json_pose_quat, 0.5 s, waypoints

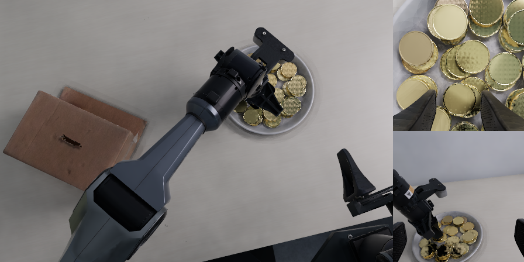R 180 -274 214, 97 15 -20, 13 -98 -14, 100. L 367 -154 32, 17 -27 -95, -84 -54 0, 40. Camera 144 7 769, 20 -4 -98, -20 -98 0
{"right": {"position": [0.180, -0.274, 0.214], "rotation": [0.093, -0.774, -0.007, -0.626], "gripper": 0.100}, "left": {"position": [0.367, -0.154, 0.032], "rotation": [0.078, 0.865, -0.474, 0.143], "gripper": 0.040}}

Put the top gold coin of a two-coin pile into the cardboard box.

{"left": {"position": [0.366, -0.154, 0.018], "rotation": [0.082, 0.867, -0.471, 0.143]}}
